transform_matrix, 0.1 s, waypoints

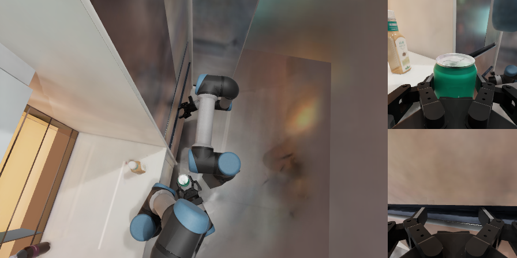R 562 -284 470, 27 91 -31, 86 -37 -35, 84. L 76 -21 850, 97 -15 -16, -15 -99 1, 61. Camera -15 -25 2083, 24 -17 -96, -58 -81 0
right matrix: 0.435 0.859 0.270 0.562 0.168 -0.372 0.913 -0.284 0.885 -0.352 -0.306 0.470; gripper: 0.084
left matrix: 0.163 -0.152 0.975 0.076 -0.013 -0.988 -0.152 -0.021 0.987 0.012 -0.163 0.850; gripper: 0.061

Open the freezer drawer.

right matrix: 0.437 0.856 0.277 0.556 0.169 -0.380 0.909 -0.289 0.883 -0.350 -0.311 0.468; gripper: 0.085
left matrix: 0.162 -0.153 0.975 0.075 -0.014 -0.988 -0.153 -0.022 0.987 0.011 -0.163 0.849; gripper: 0.021
